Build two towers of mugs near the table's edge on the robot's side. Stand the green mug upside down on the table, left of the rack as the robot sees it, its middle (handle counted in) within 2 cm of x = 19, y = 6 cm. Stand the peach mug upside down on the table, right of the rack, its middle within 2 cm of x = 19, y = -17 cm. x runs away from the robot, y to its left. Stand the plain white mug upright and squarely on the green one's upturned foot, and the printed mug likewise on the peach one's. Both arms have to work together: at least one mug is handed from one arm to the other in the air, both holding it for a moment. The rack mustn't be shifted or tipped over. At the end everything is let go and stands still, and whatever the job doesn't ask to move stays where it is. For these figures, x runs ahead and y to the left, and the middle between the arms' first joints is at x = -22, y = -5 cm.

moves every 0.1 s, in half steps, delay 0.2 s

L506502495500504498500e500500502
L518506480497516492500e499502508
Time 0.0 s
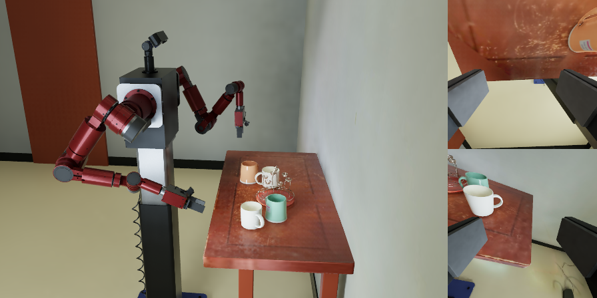C520 R482684594592537492503471404078e349650607 L526679803503600498487498401077e481659812

L532514458494532487500e498502514
L537520436494544483500e496504521
L535526416492552481500e495504525
L525532401488560481500e493504527
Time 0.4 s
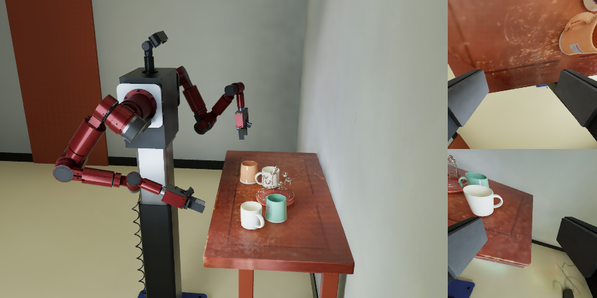C520 R482684594592537492503471404078e349650607 L533681793512599492465497406077e481659814

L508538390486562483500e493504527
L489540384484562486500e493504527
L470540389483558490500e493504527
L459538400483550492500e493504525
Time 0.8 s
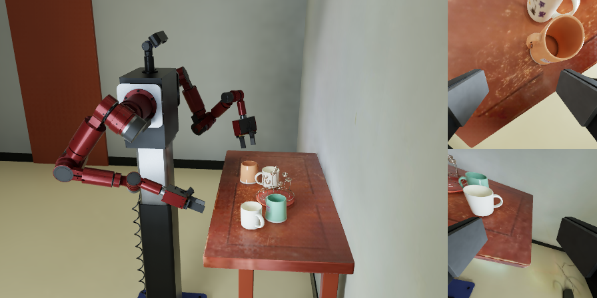C520 R482684594592537492503471404078e349650607 L536687772518595476430495428077e479660819

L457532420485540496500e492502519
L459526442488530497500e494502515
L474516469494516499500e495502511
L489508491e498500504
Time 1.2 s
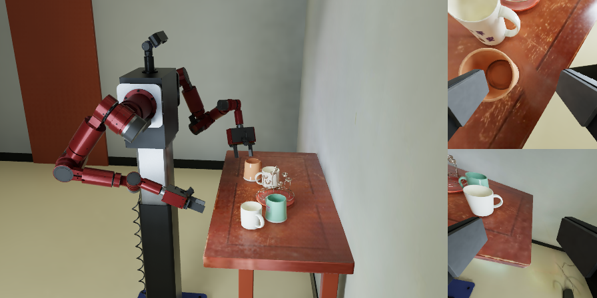C520 R482684594592537492503471404078e349650607 L528694751512590458410492458077e478661823

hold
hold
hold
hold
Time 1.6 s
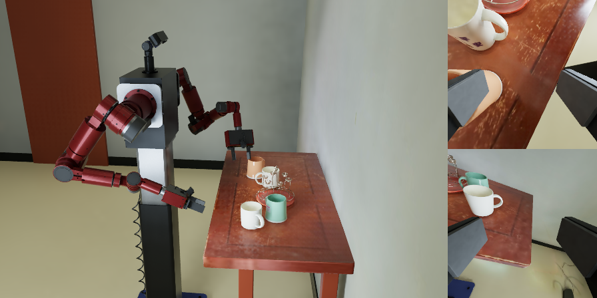C520 R482684594592537492503471404078e349650607 L526695748510589456408492462077e478661825

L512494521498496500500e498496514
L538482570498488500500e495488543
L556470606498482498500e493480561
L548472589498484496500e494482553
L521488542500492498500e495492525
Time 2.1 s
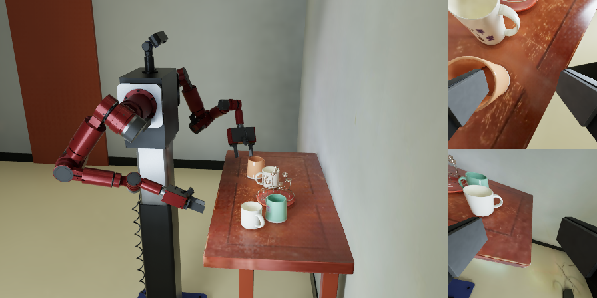C520 R482684594592537492503471404078e349650607 L531693758512589456410491457077e477659829

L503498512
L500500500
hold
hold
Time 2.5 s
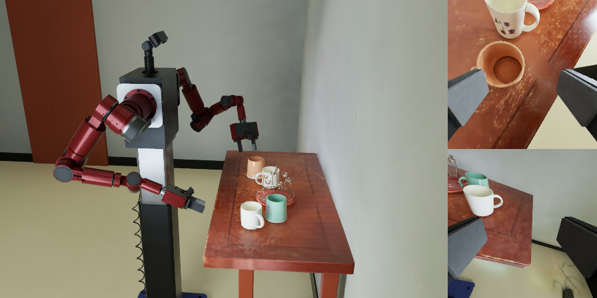C520 R482684594592537492503471404078e349650607 L535690766516588456412492452077e477658835

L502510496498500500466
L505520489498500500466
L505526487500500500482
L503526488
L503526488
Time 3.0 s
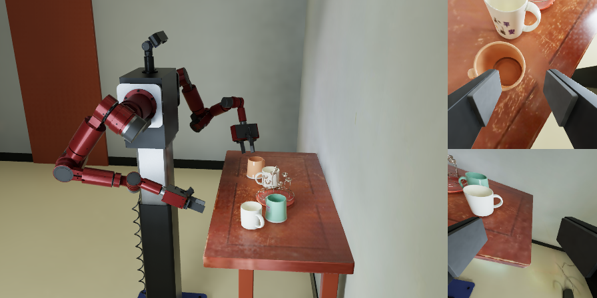C520 R482684594592537492503471404078e349650607 L536693765516588455412492452047e476658834

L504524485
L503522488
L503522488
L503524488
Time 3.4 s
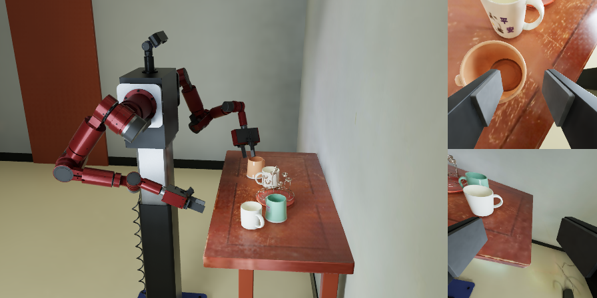C520 R482684594592537492503471404078e349650607 L537698762516588455412492452045e475660832

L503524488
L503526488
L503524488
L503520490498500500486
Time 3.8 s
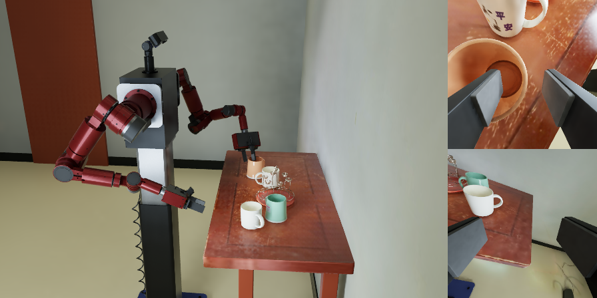C520 R482684594592537492503471404078e349650607 L538704759516588455412492452044e475661829

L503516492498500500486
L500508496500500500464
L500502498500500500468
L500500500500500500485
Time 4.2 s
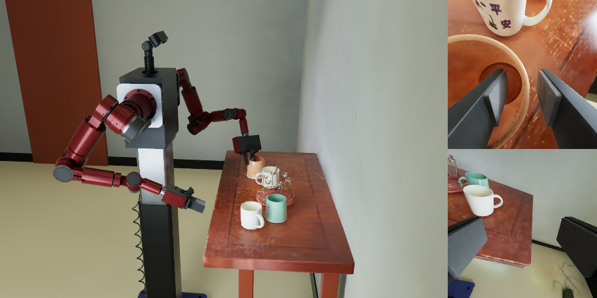C520 R482684594592537492503471404078e349650607 L539707758516588455412491453024e474662828

L500500500500500500491
L500500500500500500491
L500500500500500500491
L494490499
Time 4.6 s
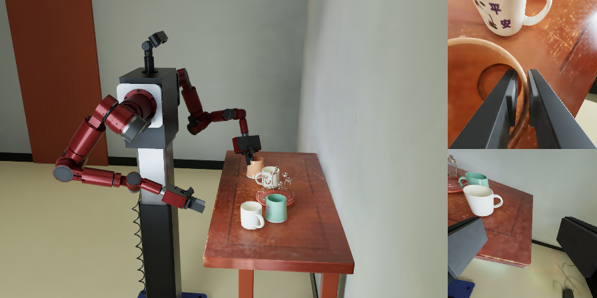C520 R482684594592537492503471404078e349650607 L539707758516588455412491452010e474662828

L490478499
L490474499
L492474499
L492472499
L490472499
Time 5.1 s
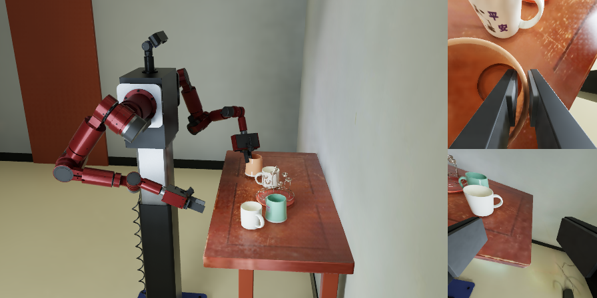C520 R482684594592537492503471404078e349650607 L536702758516588455412491453010e474662829

L494480499
L494480499
L492474499
L490472499
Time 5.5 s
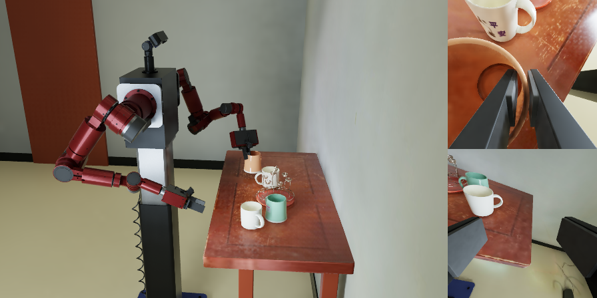C520 R482684594592537492503471404078e349650607 L534698757516588455412491453010e475661829

L490472499
L490474499
L492474499
L494480499
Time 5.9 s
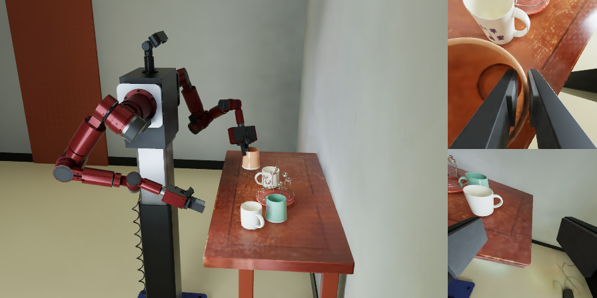C520 R482684594592537492503471404078e349650607 L532692757516588455412491453010e476661829

L498490498
hold
hold
hold
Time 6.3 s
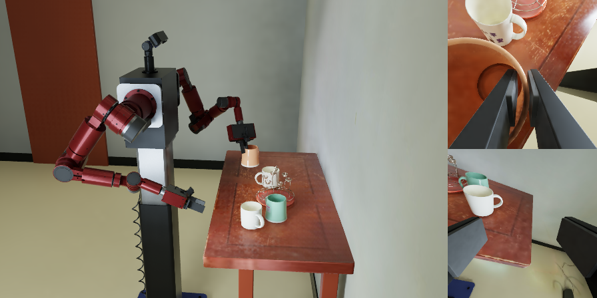C520 R482684594592537492503471404078e349650607 L531689757516588455412491453010e476660829

L497502488496498504491e499502494
L483508458482490516491e492512481
L469514417466480534491e480526464
L453514382451470552491e468534447
L448500357439460567491e456540432
L449484349433454584491e447540421
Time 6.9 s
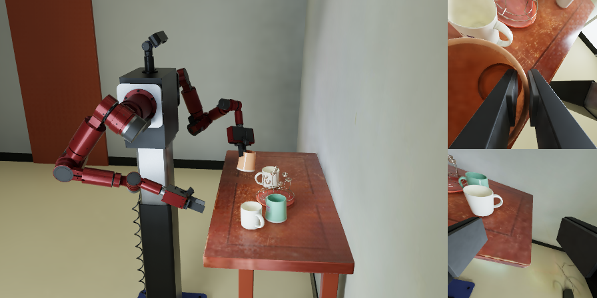C520 R482684594592537492503471404078e349650607 L526691744506580440422466447010e473664823

L461466349430450596491e440536412
L478454360427448607491e433530407
L499450379428448615491e429522407
L518458405431450618491e430512409
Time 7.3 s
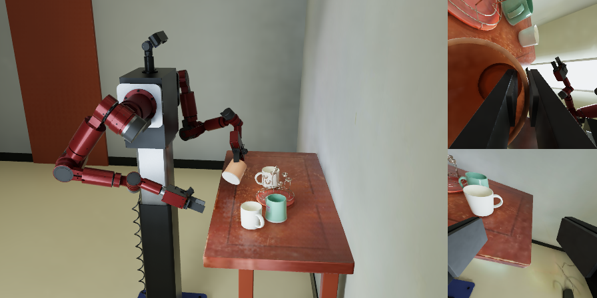C520 R482684594592537492503471404078e349650607 L518686712495538407486408463010e462671807

L529472430436456614491e434502415
L533492452445464601491e443496426
L530504466451470588491e453492439
L522512479465478566491e465492454
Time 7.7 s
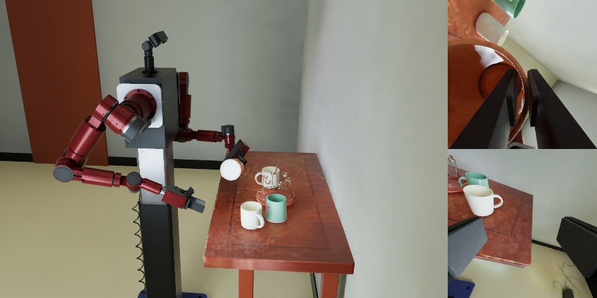C520 R482684594592537492503471404078e349650607 L523678694519492402567428519010e448674790

L511510489480488538491e479494472
L504504496492496515491e493496489
hold
hold
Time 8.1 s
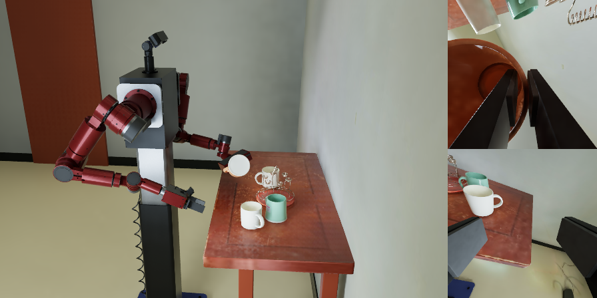C520 R482684594592537492503471404078e349650607 L527680690538483409585466541010e441672781

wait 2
R510502519510498497500e506506497
R532504571535492492500e523524491
R557504637563484489500e545542485
R567498688585476491500e564558479
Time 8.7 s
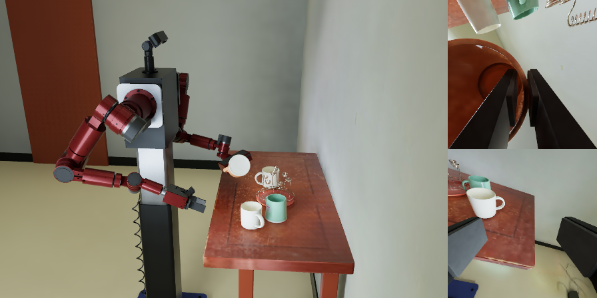C520 R485684601594535499505484401078e353653606 L527680690538483409585467542010e441672781

R560488715596468497500e580562475
R543482723595464506500e588558474
R520480703584464513500e588550478
R503488673568464519500e582540479
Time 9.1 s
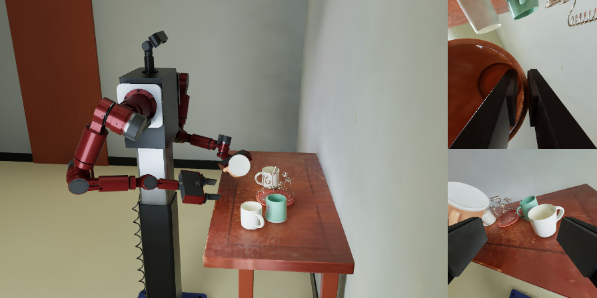C520 R497683645590520539524552418078e366663602 L527680690538483409585467542010e441672781

R496494627550472519500e567528485
R496498571527484511500e540514494
R497500527508494503500e514506498
R498500504
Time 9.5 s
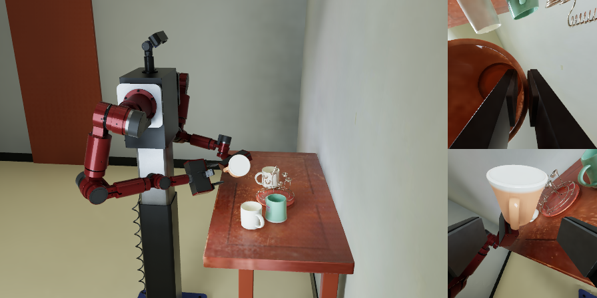C520 R497681672578511561529580448078e379670599 L527680690538483409585467542010e441672781

hold
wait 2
R518502514500502504500e516508518
R549502543501506510500e541518558
R554494552501506510500e546518567
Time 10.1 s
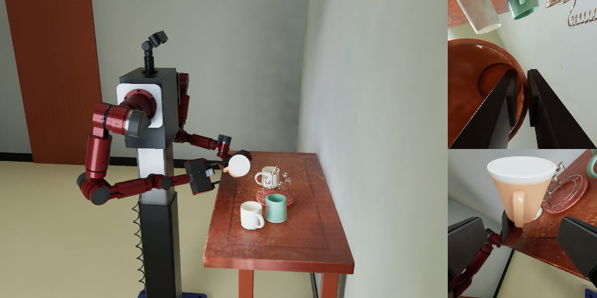C520 R497682674577511562529582450078e381671600 L527680690538483409585467542010e441672781

R527488529e524508536
R507492507
hold
hold
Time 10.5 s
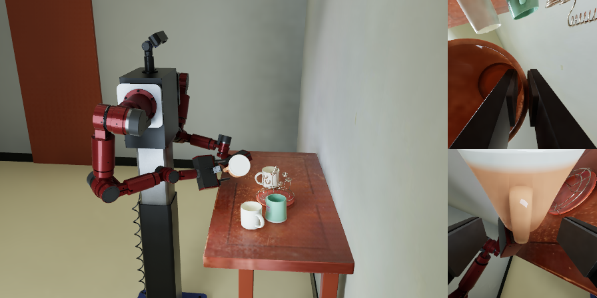C520 R504681681578515560523583450078e387673608 L527680690538483409585467542010e441672781

hold
R500500500500500500460
R500500500500500500460
R500500500500500500460
R500500500500500500460
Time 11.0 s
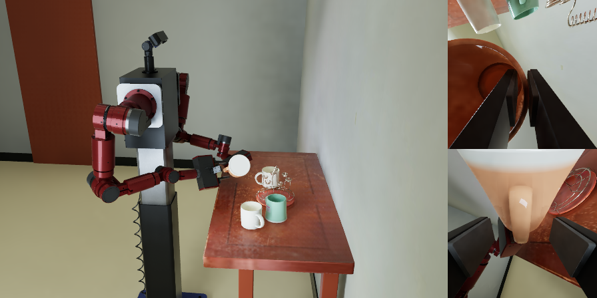C520 R504682681578515560523583450052e387673608 L527680690538483409585467542010e441672781

R500500500500500500470
R500500500500500500485
R500500500500500500485
R500500500500500498485
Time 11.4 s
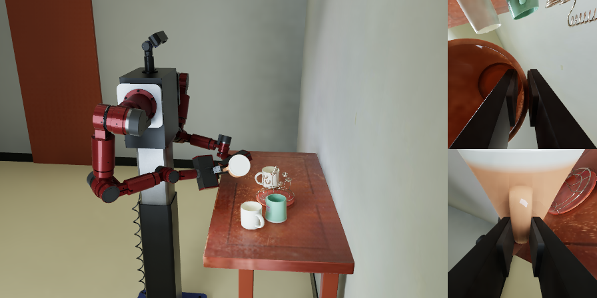C520 R504681681578515560523583450015e387673608 L527680690538483409585467542010e441672781

hold
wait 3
L500500500500500500535
L498500500500500500535
L498500500500500500522
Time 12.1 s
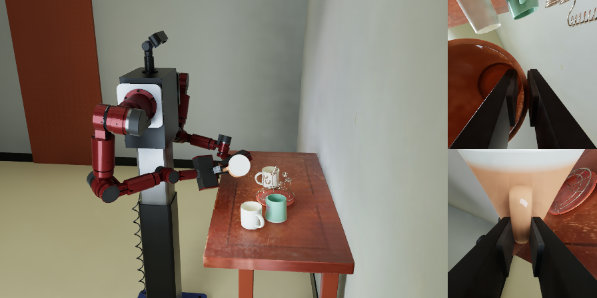C520 R504681681579515560523583450015e387673608 L527680690538483409585467542016e441672781

hold
hold
hold
L490508533e482508518
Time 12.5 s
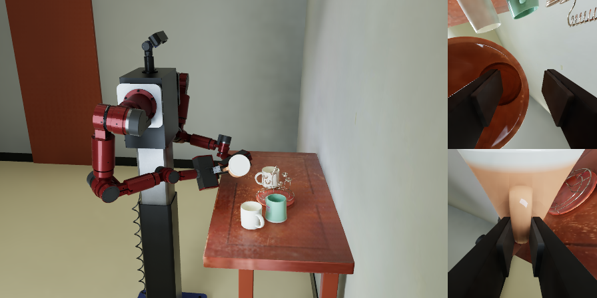C520 R504681681579514560523583450015e387673608 L527680690538483409585468542044e439673783

L466520594e448522554
L455524606e439524563
L474518553e466510534
L493508511
hold
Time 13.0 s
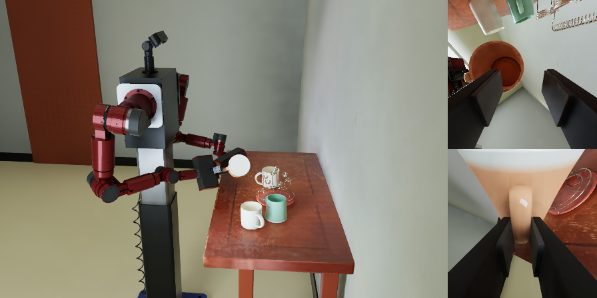C520 R504681681579514560523583450015e387673608 L521683706538483409585468542044e433676789

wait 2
R500514498488498497490e505502491
R499548488457490491490e520504466
R498586466421480481490e539506433
R505606435401476475490e551502414
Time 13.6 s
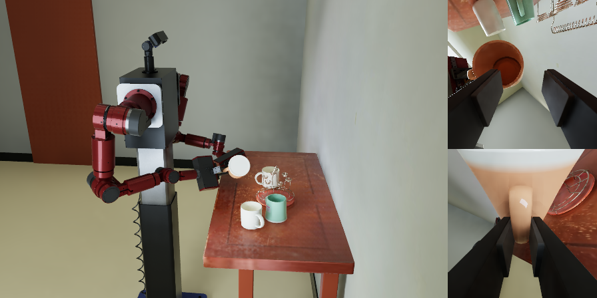C520 R504685680578519560526578442015e389673606 L521683706538483409585468542044e432676790

R512604406397476475490e553494412
R517580402411480478490e544490425
R514546428444488484490e529490451
R507516469477496494490e512496481
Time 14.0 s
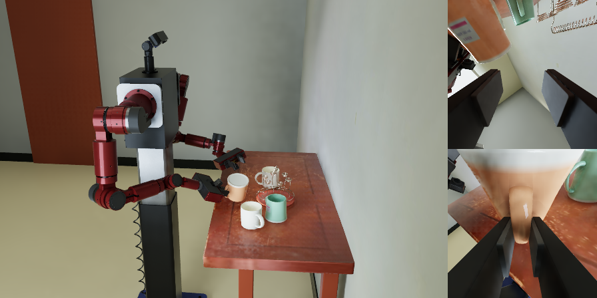C520 R505706666574546549547518413015e397673591 L521683706538483409585468542044e432676790

R501502494
hold
hold
hold
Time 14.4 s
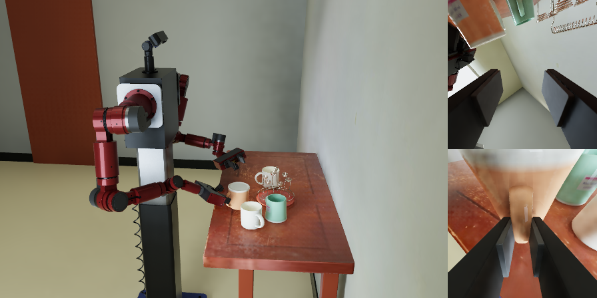C520 R507709659574551543550500413015e400672586 L521683706538483409585468542044e432676790

R502512500
R504524498
R502528498498500498490
R500520498
R500512500
